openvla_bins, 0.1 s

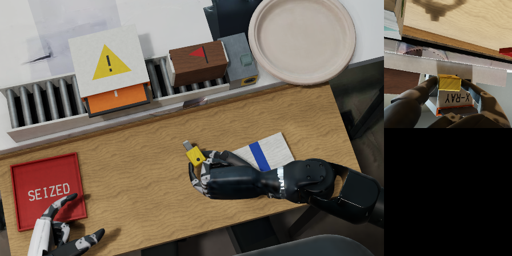R 10 59 1127, -61 -53 59, -71 69 -11, 25, tips -13 85 178, -16 131 188, -23 86 125, -40 84 125, -57 84 117. L -183 152 1058, 79 -57 22, -59 -62 51, 81, tips 21 76 170, 20 173 173, 26 105 118, 46 107 114, 62 108 107. Camera 1121, 0 -32 -95

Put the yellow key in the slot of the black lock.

136 121 130 128 131 135 0 128 128 128 128 128 128 128 128 128 128 128 128 128 128 128 128 128 128 128 128 128 233 128 128 128 128 128 128 128 128 128 128 128 128 128 128 128
